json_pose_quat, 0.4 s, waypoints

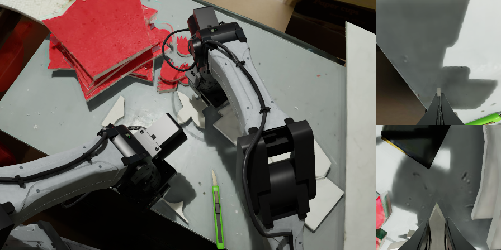R 419 33 28, 4 5 -100, -56 -83 -6, 17. L 177 73 25, -7 -22 -97, 90 -43 3, 1. Camera 63 -24 800, 34 10 -94, 28 -96 0
{"right": {"position": [0.419, 0.033, 0.028], "rotation": [0.028, -0.956, 0.292, -0.013], "gripper": 0.017}, "left": {"position": [0.177, 0.073, 0.025], "rotation": [0.073, 0.842, 0.527, -0.089], "gripper": 0.001}}

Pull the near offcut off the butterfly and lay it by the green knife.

{"right": {"position": [0.427, 0.030, 0.019], "rotation": [0.033, -0.954, 0.299, -0.007], "gripper": 0.040}, "left": {"position": [0.179, 0.072, 0.018], "rotation": [0.057, 0.841, 0.529, -0.097], "gripper": 0.022}}
